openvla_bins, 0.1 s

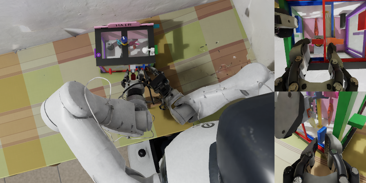R 39 -96 1121, -66 -73 16, 75 -66 6, 14. L -18 -82 1063, -6 -77 64, -100 6 -3, 35. Camera 1185, -1 -8 -100

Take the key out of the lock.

127 129 127 127 127 127 30 127 131 130 121 124 127 77
